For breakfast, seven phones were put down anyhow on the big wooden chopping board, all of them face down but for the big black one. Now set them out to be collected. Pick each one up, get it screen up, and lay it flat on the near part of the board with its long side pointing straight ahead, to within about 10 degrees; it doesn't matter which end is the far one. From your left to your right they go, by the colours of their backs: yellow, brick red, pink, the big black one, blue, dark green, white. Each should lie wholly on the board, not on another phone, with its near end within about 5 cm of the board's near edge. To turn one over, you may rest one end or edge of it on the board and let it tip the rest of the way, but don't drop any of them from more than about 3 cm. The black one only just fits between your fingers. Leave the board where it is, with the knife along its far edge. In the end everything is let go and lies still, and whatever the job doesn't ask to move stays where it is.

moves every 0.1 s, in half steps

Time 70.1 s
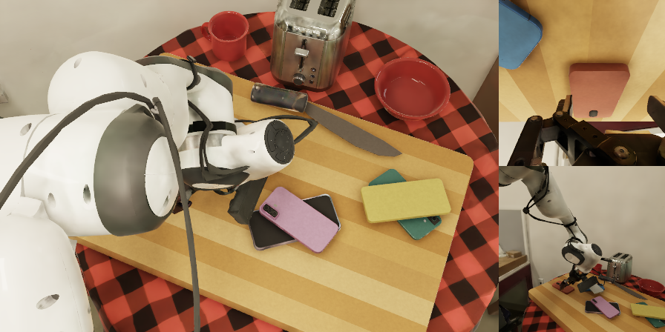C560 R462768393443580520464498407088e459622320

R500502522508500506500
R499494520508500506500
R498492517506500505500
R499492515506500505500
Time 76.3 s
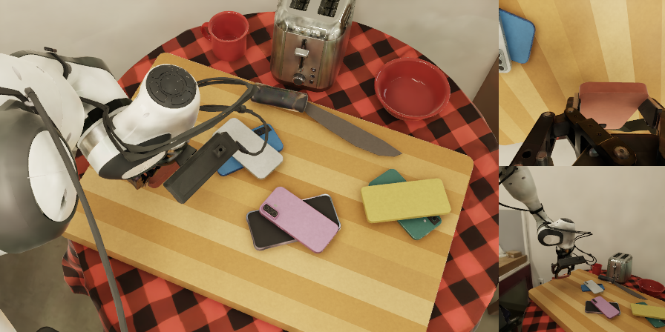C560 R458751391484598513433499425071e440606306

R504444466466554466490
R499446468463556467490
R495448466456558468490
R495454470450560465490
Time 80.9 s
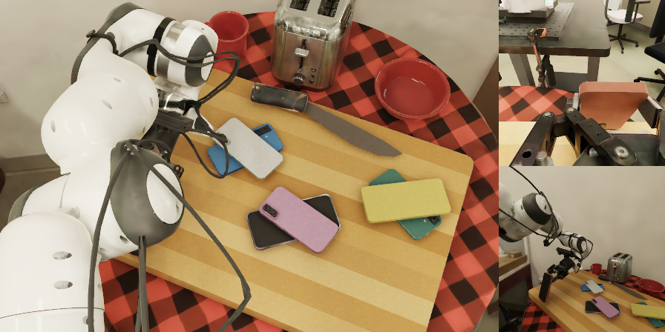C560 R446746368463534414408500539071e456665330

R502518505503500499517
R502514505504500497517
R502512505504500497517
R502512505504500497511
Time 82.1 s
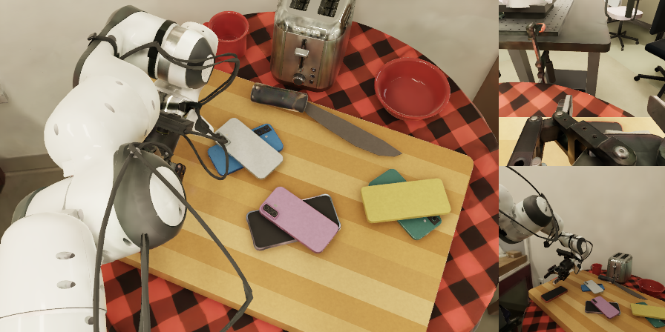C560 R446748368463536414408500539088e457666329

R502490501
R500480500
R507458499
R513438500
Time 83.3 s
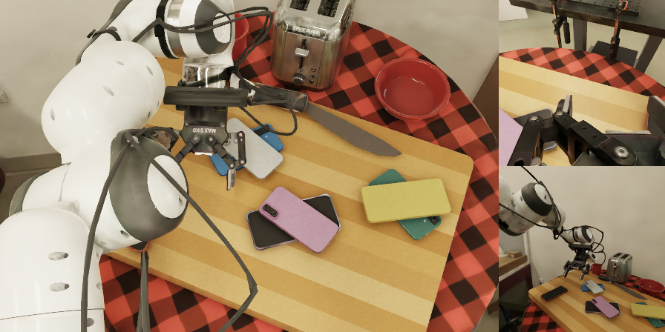C560 R483743375500554416400501500088e457657329

R632500501509408505500
R632496494504410505500
R631492486501414507500
R628490478498416508500
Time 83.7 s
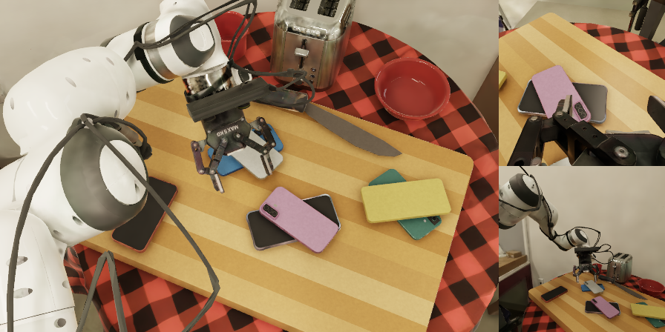C560 R503748380537559429410505457088e448651328

R626492473495418509500
R623492471493418510500
R618496468491420509500
R615498469489420508500
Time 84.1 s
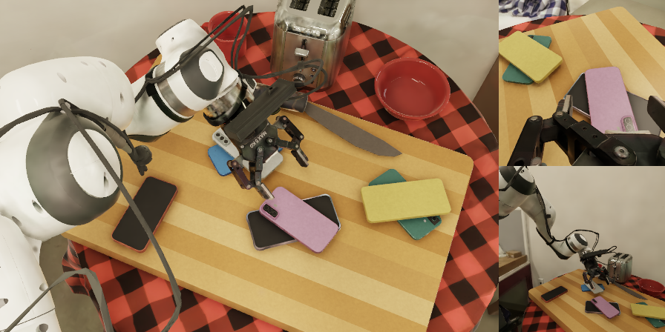C560 R523752384562561450434506425088e443642326

R610502469487420507500
R608504470487422504500
R605508471487422504500
R601510474487424504500
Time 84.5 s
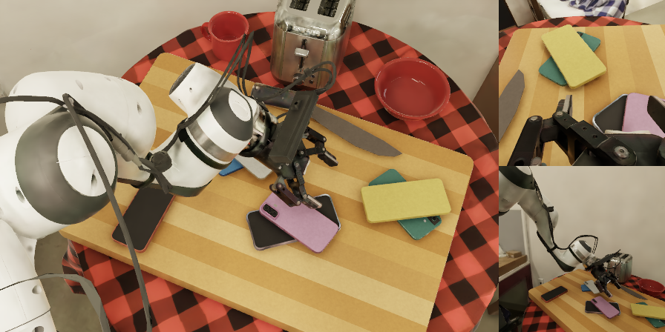C560 R542757385576560477467506406088e444640325

R599514474487428503500
R599520479486430502500
R595528482487438500500
R592534487488446498500
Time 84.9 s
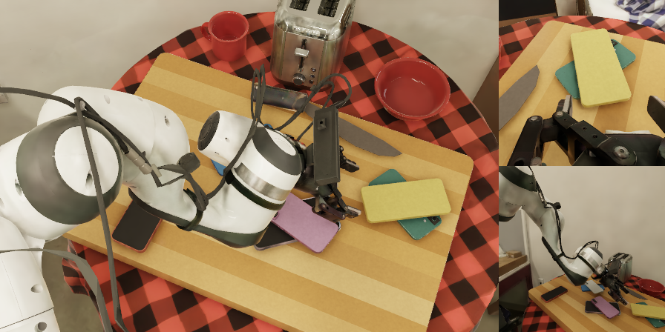C560 R556761385579561502499504400088e446644327

R575536489490464497500
R562534494491478495500
R542522501494486495500
R529512506496490495500
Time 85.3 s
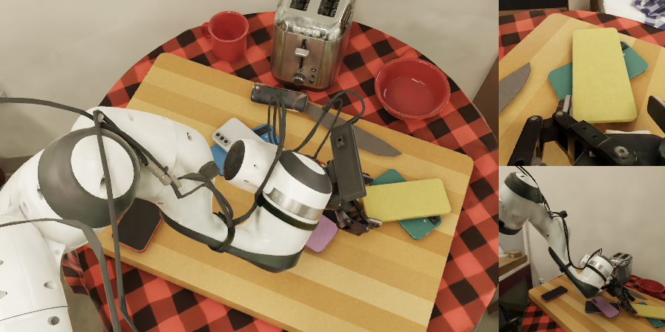C560 R564768384578561508509502400088e449654329

R520498506496492495500
R515488501496494495500
R514482498495494497500
R513480496495496497500
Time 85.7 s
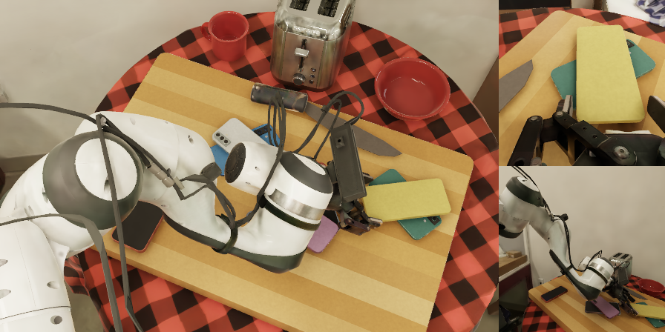C560 R564770385579561509510502401088e449657329

R514480494495496497500
R515480492495496497500
R513482493495496497500
R506488492
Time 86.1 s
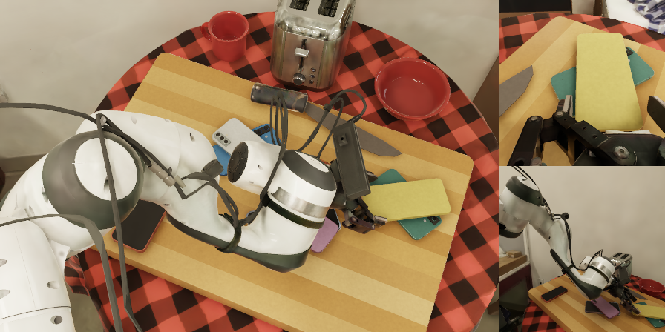C560 R566768385580560510512501401088e450656329

R501494494
R497498494
R494500495
R495498497
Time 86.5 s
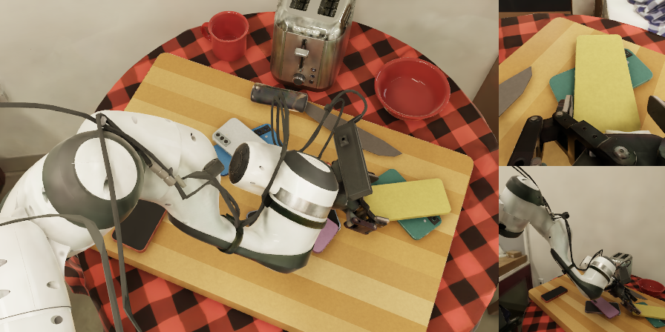C560 R566768384580560510512500401088e450656329

R495498497
R496496498
R496496500
R495498502
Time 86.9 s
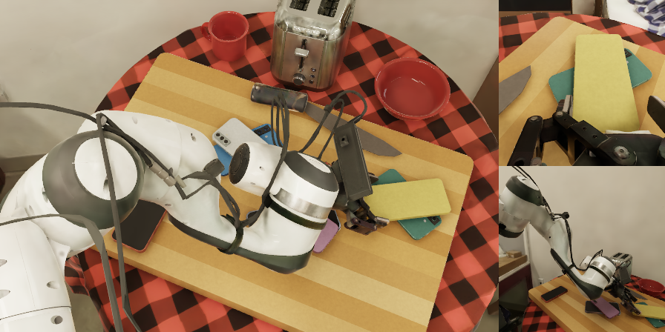C560 R566768384579560510513499401088e450656329

R495500504
R495504504
R497510505
R497514505
R496518507
R497520505
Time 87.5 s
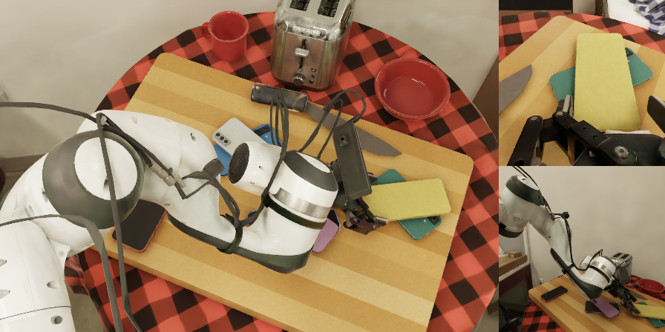C560 R566768384579560510513499401088e450656329

R499520506
R501518507
R503516506
R505514507
R505514507
R505514507
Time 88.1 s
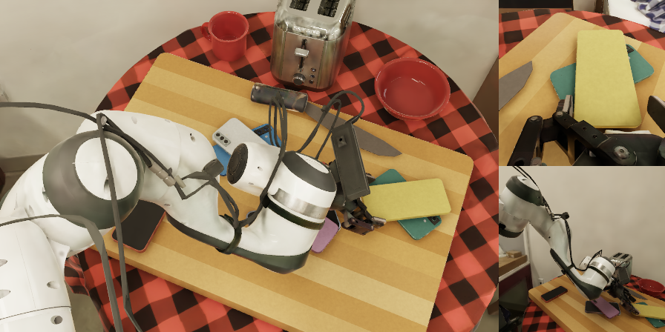C560 R565769385579561510513499401088e450656329

R506514505
R507512504
R508508502
R506504501
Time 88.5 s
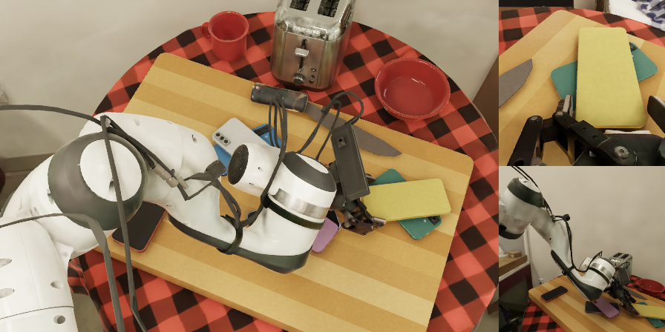C560 R566771385579560510513499401088e451658329

hold
hold
hold
hold
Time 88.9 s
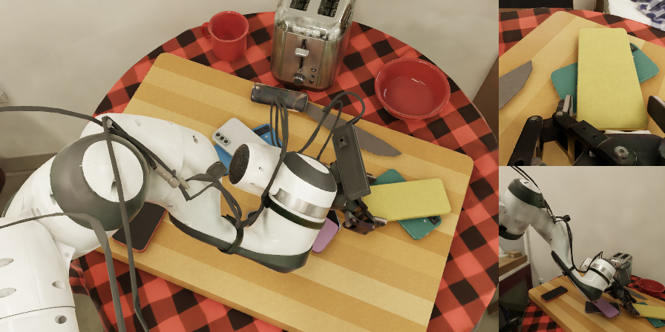C560 R566771385579560510513499401088e451658329

hold
R498498499502502501460
R498498499502502501460
R498498499500502500460
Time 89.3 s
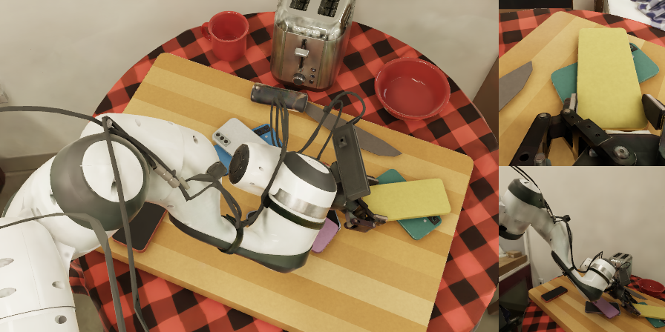C560 R566771385579560510512500401077e451658329

R498498499500500500460
R498498499500500500460
R498498499500500500460
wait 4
R496486498
R496476498
R477440497
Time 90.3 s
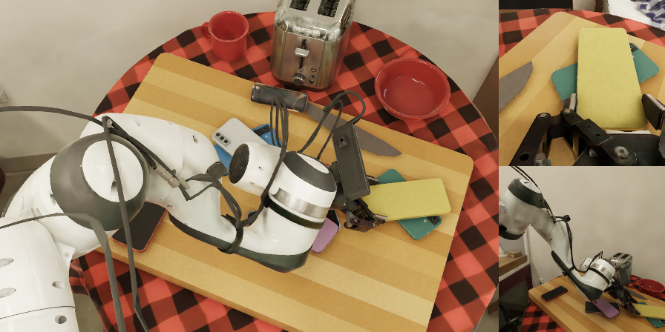C560 R566770386579560510512500401077e451657329

R459406497499500502490
R430388496496492516490
R408380491492482528490
R396392483489476539490
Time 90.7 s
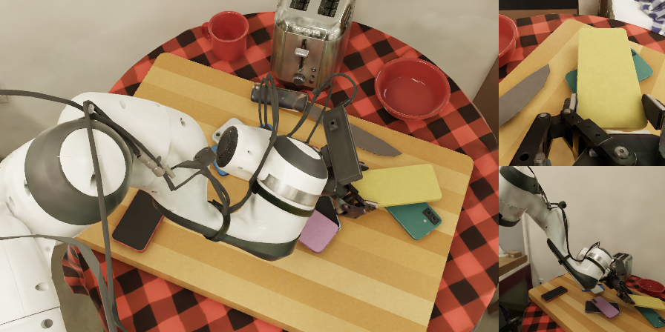C560 R558759388576564512515501401077e449643327

R388410478487472547490
R381428477486470553490
R379434481485468555490
R389434483485468551490
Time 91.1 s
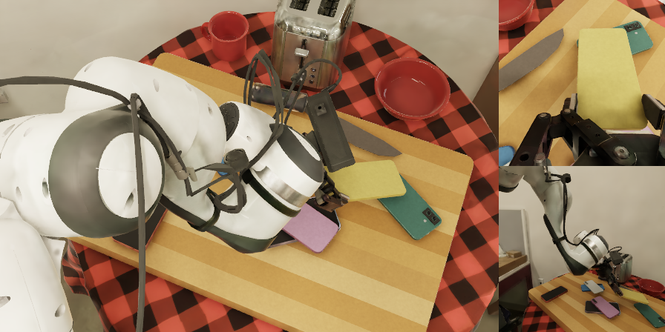C560 R541752386557581515526499404076e460619318

R396430484485468546490
R400434484484468544490
R400444480482470543490
R395454477480468544490
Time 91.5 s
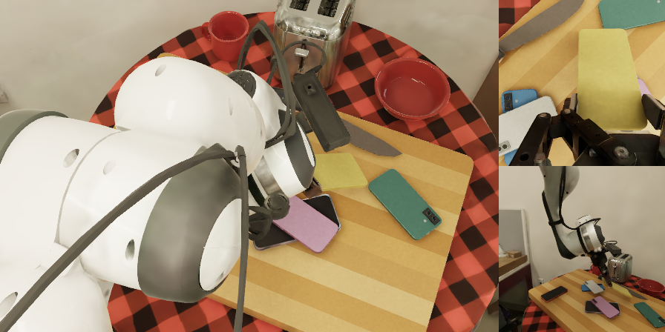C560 R526744387535592515539500408076e476604304

R391462475478466543490
R376466474473464547490
R364468475469460551490
R352470478465458554490
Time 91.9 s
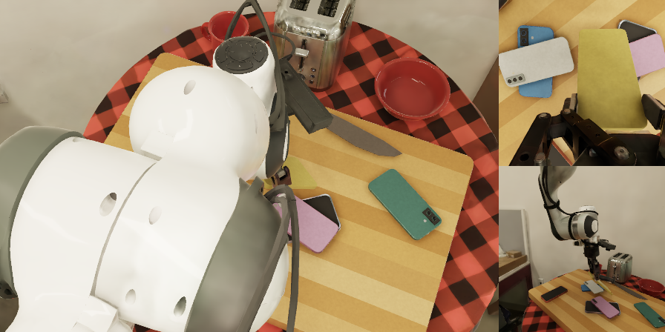C560 R506739384509599504554498416076e482599295

R351472484463458555490
R352476491461458554490
R351482497458458555490
R351494504455460553490
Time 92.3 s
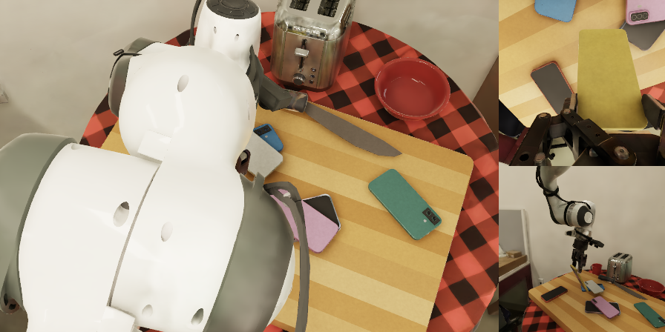C560 R481732380486597481571496429076e483600296

R350504511453462552490
R350512515449464550490
R350518517448464549490
R350526520446466544490e502674627
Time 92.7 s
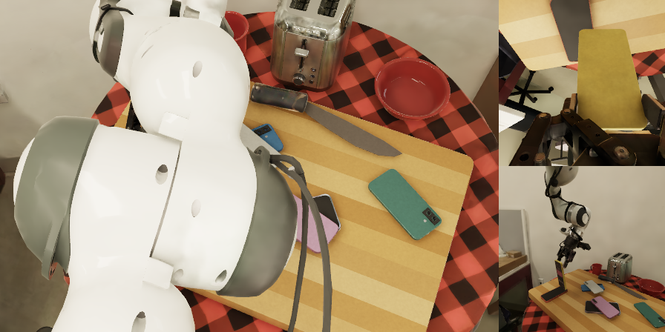C560 R458728378473584452584496446076e484611307

R352530521447470542490e481694628
R367538522450474535490
R385546522454480528490
R406550521466488518490
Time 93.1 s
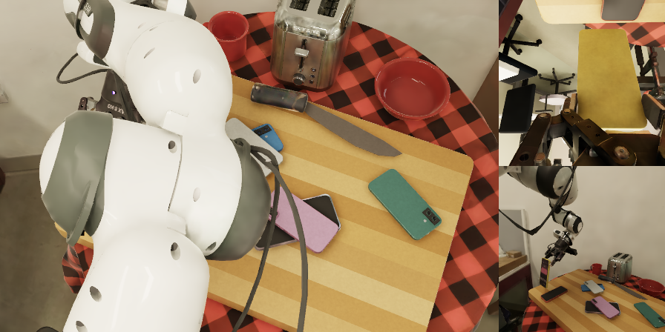C560 R437729378470565430592500460076e479631321

R418552519476496512490
R435550516486502506490
R449544512491504504490
R461538509495504502490
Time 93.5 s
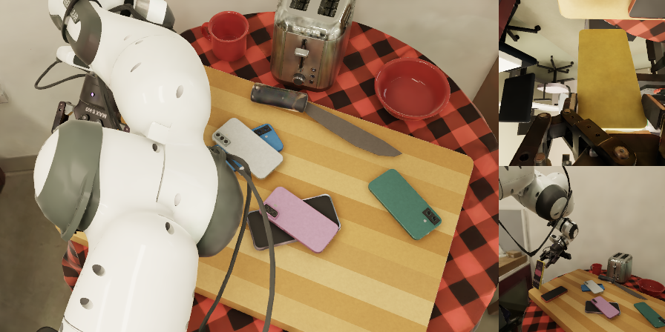C560 R427734379469559425593500462076e473644326

R470536507495504502490
R475538505496504500490
R479542502496504500490
R484542501496504500490
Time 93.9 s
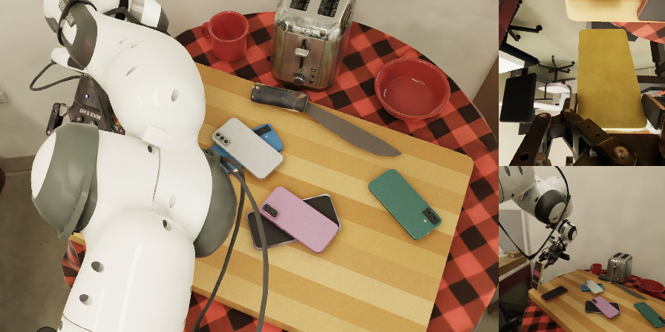C560 R425736380469559425593501462076e472646327

R488542501496504500490
R490538502
R492532503
R492528503
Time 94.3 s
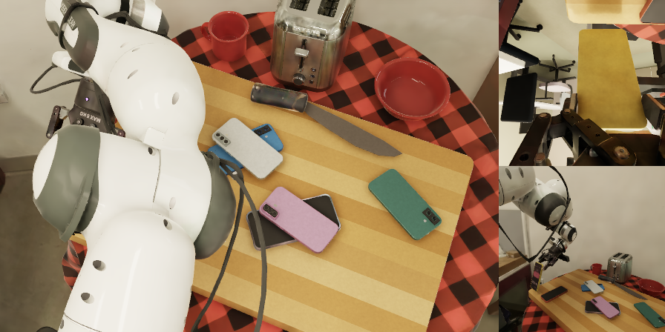C560 R424738379468558425592501462076e471648328

R492526503
R493524501
R497520501
R499512502
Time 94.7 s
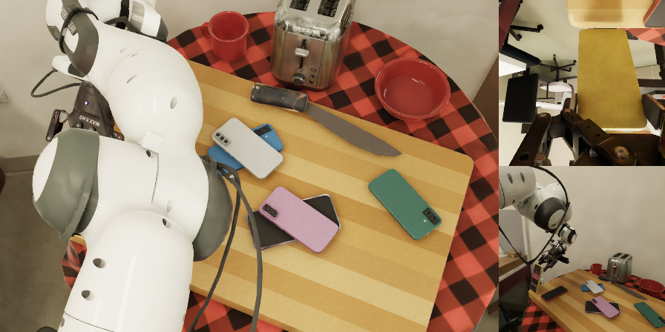C560 R423741379468557425592500461076e471651328

R501502503
R502496501
R502494501
R504494497
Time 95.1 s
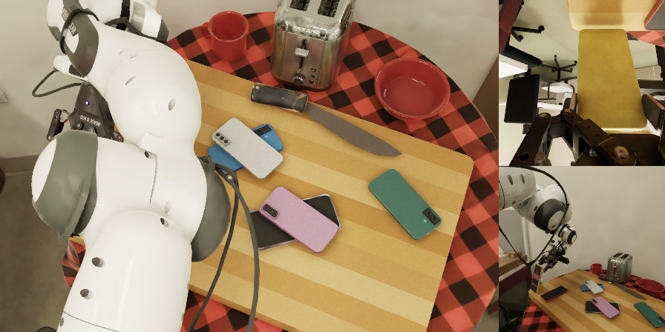C560 R423741380467557425592500460076e470652328

R502496496
R503496495
R503496495
R503496495
R503496495
R502496496
R502496496
R502496496
R502498496
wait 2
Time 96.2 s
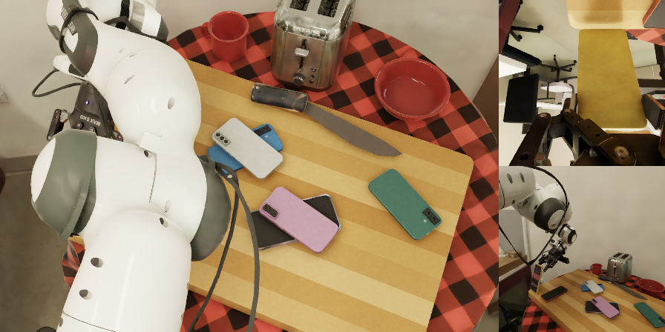C560 R423741380468557425592499460077e470651328

hold
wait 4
R500506504
R499512506
R499518506
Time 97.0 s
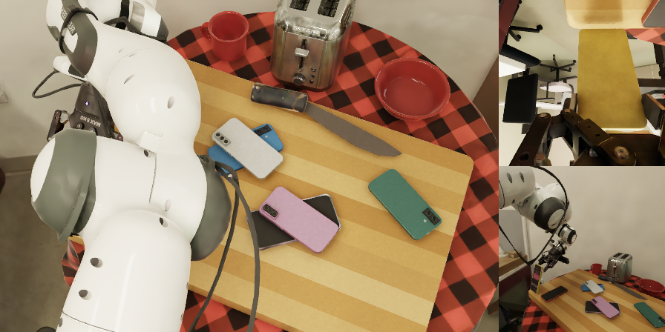C560 R424741379468557424592499461077e470651328

R496524507
R495528506
R494530508
R492528507501500503514
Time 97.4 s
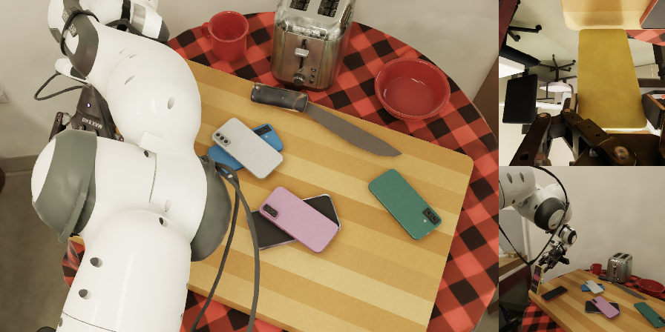C560 R424742379468557424592498461077e470651328

R493524510503500504512
R492522512503500504512
R493520514504500502505
R494520512
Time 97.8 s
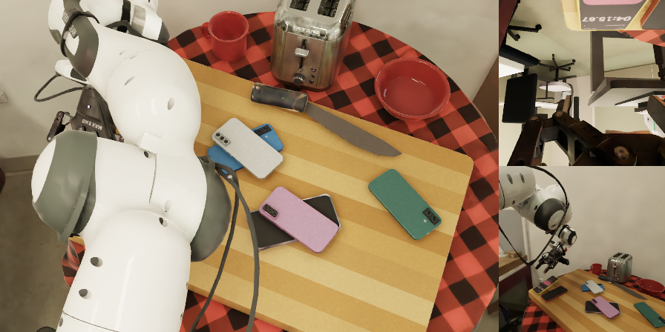C560 R424742379468557424592499461088e470652328

R494520512
R495518509
R498514508
R502510505
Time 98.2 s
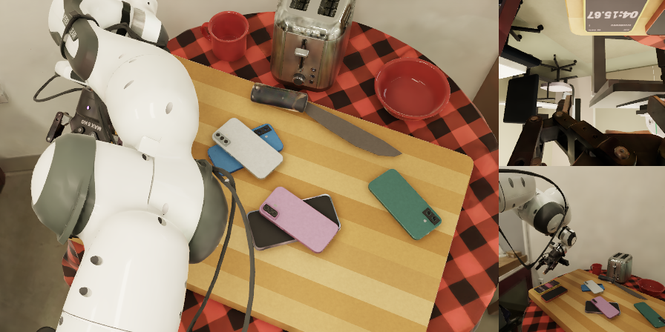C560 R423745380467557424592500460088e469654329

R503504504
R504500502
R504488500
R503478499
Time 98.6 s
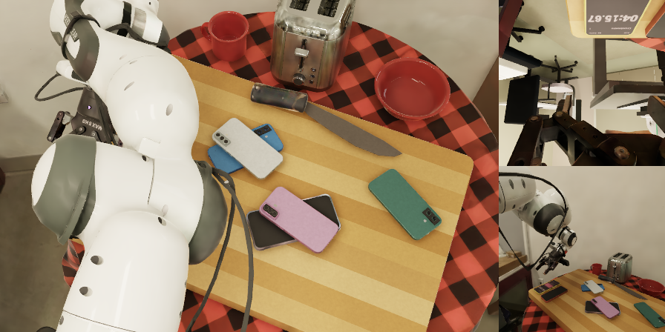C560 R423745381467557425592500460088e469655329

R508456497
R514436494
R541428490501514498500
R566426480501528498500
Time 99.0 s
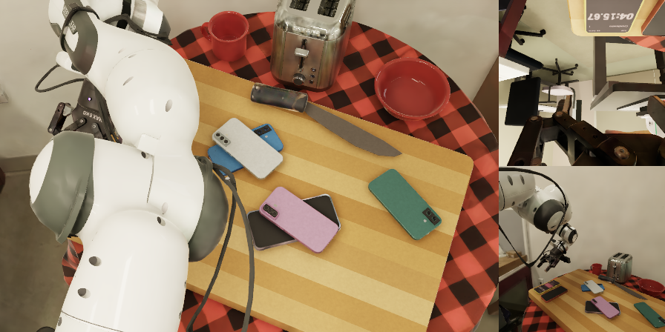C560 R425741383467560427591501459088e471651328

R596440471501552498500
R613456459502568496500
R629474447501580494500
R632486435499584493500
